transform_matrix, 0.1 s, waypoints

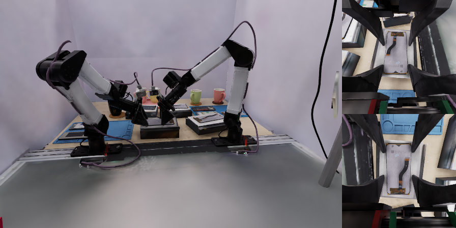R 157 20 75, -1 69 -72, 100 1 0, 85. L 158 98 72, 2 -91 -42, -100 -2 0, 75. Camera -662 72 419, 93 -11 -36, -12 -99 0
right matrix: -0.007 1.000 -0.009 0.157 0.719 0.012 0.695 0.020 0.695 -0.002 -0.719 0.075; gripper: 0.085
left matrix: 0.009 -1.000 0.017 0.158 -0.424 -0.019 -0.905 0.098 0.906 0.001 -0.424 0.072; gripper: 0.075

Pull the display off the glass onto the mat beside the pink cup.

right matrix: -0.002 1.000 0.003 0.160 0.721 -0.001 0.693 0.020 0.693 0.004 -0.721 0.075; gripper: 0.086
left gripper: 0.062
